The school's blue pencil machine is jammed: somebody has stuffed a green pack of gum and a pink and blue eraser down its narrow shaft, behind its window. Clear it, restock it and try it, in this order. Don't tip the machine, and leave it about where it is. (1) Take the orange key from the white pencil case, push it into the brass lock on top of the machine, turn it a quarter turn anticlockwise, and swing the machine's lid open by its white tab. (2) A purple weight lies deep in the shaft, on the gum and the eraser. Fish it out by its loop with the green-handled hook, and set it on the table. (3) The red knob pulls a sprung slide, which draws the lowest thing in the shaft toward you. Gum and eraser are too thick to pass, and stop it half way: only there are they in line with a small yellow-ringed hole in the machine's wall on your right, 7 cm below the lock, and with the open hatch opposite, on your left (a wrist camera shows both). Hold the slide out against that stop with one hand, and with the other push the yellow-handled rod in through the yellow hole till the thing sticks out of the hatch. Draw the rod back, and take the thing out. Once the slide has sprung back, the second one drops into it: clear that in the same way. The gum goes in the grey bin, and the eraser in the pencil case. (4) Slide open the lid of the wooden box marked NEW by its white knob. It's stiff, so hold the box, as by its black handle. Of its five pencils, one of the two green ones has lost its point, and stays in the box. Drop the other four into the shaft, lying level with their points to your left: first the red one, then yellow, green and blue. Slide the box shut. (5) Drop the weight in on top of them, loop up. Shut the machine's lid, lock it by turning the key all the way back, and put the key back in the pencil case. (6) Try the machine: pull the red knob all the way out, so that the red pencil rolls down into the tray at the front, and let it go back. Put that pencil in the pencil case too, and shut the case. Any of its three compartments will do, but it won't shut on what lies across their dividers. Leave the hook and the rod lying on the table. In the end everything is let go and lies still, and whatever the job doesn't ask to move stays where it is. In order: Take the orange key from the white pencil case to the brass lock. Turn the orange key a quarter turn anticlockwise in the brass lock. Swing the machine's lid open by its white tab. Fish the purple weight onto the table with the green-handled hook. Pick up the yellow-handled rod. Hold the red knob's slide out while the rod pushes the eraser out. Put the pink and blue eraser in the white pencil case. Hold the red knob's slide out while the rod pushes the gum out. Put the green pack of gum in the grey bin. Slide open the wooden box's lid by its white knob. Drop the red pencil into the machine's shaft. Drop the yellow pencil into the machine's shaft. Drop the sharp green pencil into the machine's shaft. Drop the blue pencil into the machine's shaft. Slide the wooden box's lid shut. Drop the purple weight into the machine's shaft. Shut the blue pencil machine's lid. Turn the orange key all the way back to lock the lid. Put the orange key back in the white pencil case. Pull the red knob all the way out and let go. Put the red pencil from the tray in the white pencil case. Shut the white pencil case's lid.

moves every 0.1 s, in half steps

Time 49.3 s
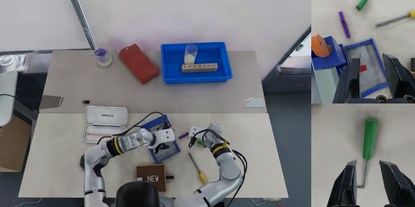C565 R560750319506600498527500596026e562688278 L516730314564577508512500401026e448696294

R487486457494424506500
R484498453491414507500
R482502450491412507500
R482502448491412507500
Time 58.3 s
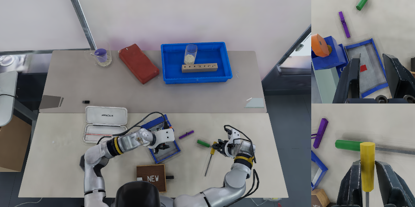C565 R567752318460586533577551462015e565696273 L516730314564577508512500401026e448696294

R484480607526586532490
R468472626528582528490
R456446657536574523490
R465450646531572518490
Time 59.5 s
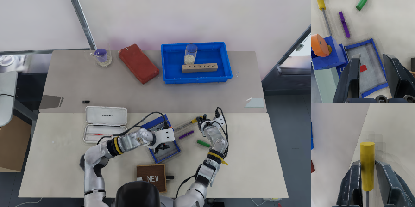C565 R552755353480573566532568434015e549720281 L516730314564577508512500401026e448696294

R497472516508498499490
R495476514508498501490
R495480510506498500490
R498488506
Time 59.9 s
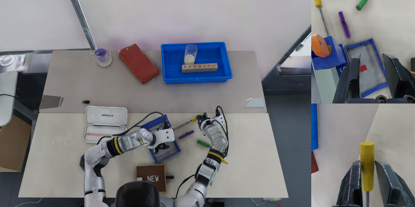C565 R552753354480571567533569436015e549720282 L516730314564577508512500401026e448696294

R498490506
R498494504
R498496502
hold
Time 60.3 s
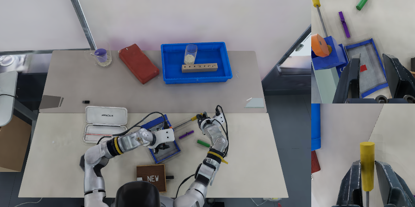C565 R552752355479570568533570437015e549720282 L516730314564577508512500401026e448695294

hold
hold
hold
L496506500509522515500
L492514501518542531500
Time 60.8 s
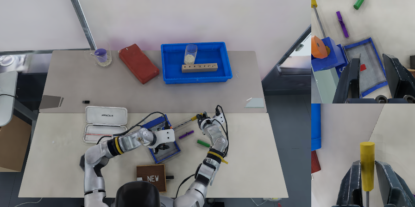C565 R552752355479570568533570437015e549720282 L516730314561579505505502400026e450693294

L489520509525554542500
L483532511525556546500
L479532510525556546500
L479528512525556546500
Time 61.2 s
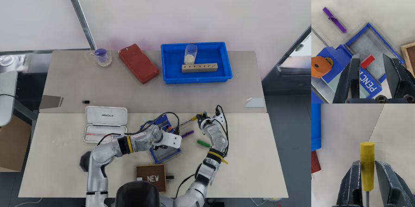C565 R552752355479570568533570437015e549720282 L514733314539592499468513406026e458685294

L477526512527556546500
L477524516527556546500
L477522516527556546500
L479522516527558546500
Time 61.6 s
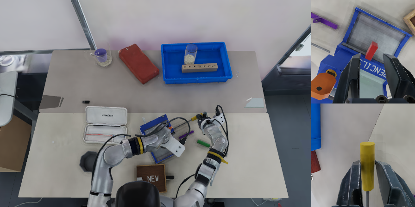C565 R552752355479570568533570437015e549720282 L512737315514599503434512426026e466683293

L476520520527556546500
L477520518527556546500
L478534520521542536500
L480548521516528527500
